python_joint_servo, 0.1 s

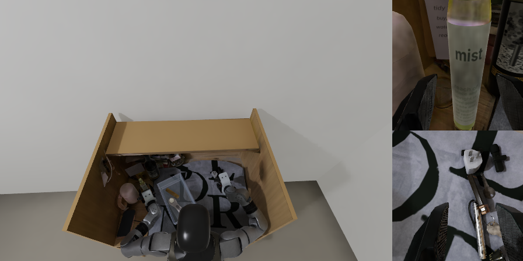R joints -43 -58 14 -17 100 68 -41, 331 -141 141, 65 23 -72, 37 -93 4, 40. L joints -3 60 -28 -14 -55 -17 60, 301 315 111, 82 55 -15, 55 -83 -2, 54. Camera -92 -8 1129, 64 2 -77, 3 -100 0
right.servo_j([-0.756, -1.014, 0.240, -0.303, 1.750, 1.183, -0.709])
right.gripper.move(0.040)
left.servo_j([-0.052, 1.045, -0.486, -0.240, -0.954, -0.294, 1.048])
left.gripper.move(0.054)

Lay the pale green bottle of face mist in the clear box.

left.servo_j([-0.069, 1.039, -0.479, -0.221, -0.973, -0.289, 1.038])
left.gripper.move(0.011)
